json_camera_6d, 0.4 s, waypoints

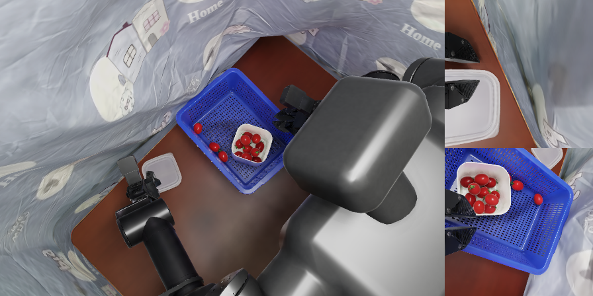R 164 -79 1120, -45 -2 89, 38 -91 18, 13. L -254 95 1252, -18 -23 95, 92 -37 9, 25. Camera 1273, 0 -22 -98
{"right": {"position": [0.164, -0.079, 1.120], "rotation": [-0.805, -0.423, -0.416, 0.383, -0.906, 0.179], "gripper": 0.013}, "left": {"position": [-0.254, 0.095, 1.252], "rotation": [-0.334, -0.899, -0.284, 0.924, -0.371, 0.087], "gripper": 0.025}}

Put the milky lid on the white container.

{"right": {"position": [0.164, -0.079, 1.120], "rotation": [-0.805, -0.423, -0.417, 0.383, -0.906, 0.180], "gripper": 0.012}, "left": {"position": [-0.254, 0.098, 1.261], "rotation": [-0.331, -0.901, -0.280, 0.925, -0.369, 0.092], "gripper": 0.025}}
